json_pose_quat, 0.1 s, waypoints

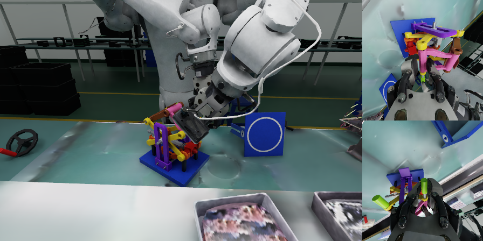R 356 110 158, 15 20 -97, 57 78 25, 15. L 450 47 157, -31 -43 -85, -51 -68 53, 18. Camera 844 18 394, -87 0 -49, 0 100 0
{"right": {"position": [0.356, 0.110, 0.158], "rotation": [0.043, 0.307, 0.943, 0.118], "gripper": 0.015}, "left": {"position": [0.450, 0.047, 0.157], "rotation": [0.262, 0.913, -0.303, -0.082], "gripper": 0.018}}

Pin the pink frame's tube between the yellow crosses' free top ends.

{"right": {"position": [0.365, 0.105, 0.158], "rotation": [0.045, 0.308, 0.943, 0.118], "gripper": 0.000}, "left": {"position": [0.446, 0.050, 0.155], "rotation": [0.259, 0.912, -0.304, -0.087], "gripper": 0.000}}
